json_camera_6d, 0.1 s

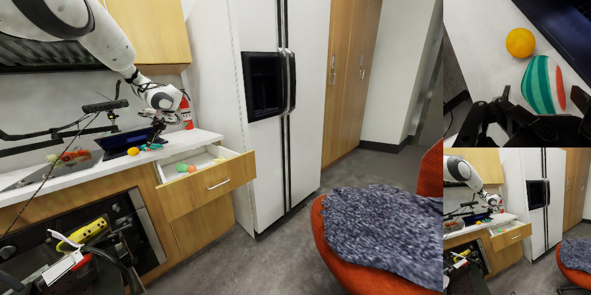R -404 -21 805, -51 80 31, -6 -39 92, 87. Camera 355, -16 -94 -31
{"arm": {"position": [-0.404, -0.021, 0.805], "rotation": [-0.857, -0.451, -0.247, -0.057, -0.394, 0.917], "gripper": 0.087}}

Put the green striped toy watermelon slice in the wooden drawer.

{"arm": {"position": [-0.413, -0.008, 0.818], "rotation": [-0.850, -0.447, -0.278, -0.078, -0.415, 0.907], "gripper": 0.087}}
